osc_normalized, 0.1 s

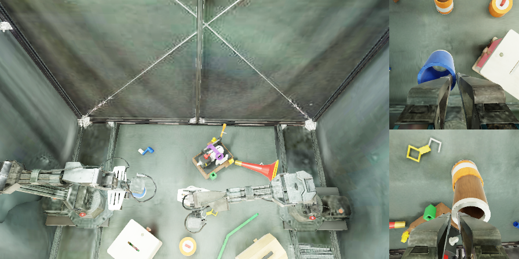R 29 -1 150, 30 1 -95, 7 100 3, 7. L 1 253 237, -1 -29 -96, -100 0 1, 4. Camera -229 12 1245, 45 0 -89, 2 -100 1

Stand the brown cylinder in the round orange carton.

[-0.001, 0.009, -0.013, -0.031, 0.002, 0.001, 1.00, 0.000, 0.000, 0.000, 0.000, 0.000, 0.000, 1.00]
